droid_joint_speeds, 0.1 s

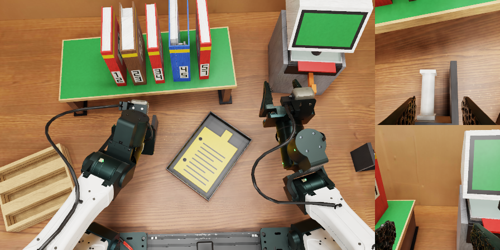R joints 16 60 17 42 13 0, 344 -193 253, 100 5 -1, 5 -100 1, 66. L joints -25 66 38 -23 -14 -11, 294 157 146, 66 -5 -75, -13 -99 -5, 39. Camera 16 22 931, 34 1 -94, -3 -100 -2

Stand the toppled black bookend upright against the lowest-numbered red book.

[0.00, 0.00, 0.00, 0.00, 0.00, 0.00, 0.32, 0.09, 0.49, -0.09, 0.17, 0.12, -0.03, 0.63]
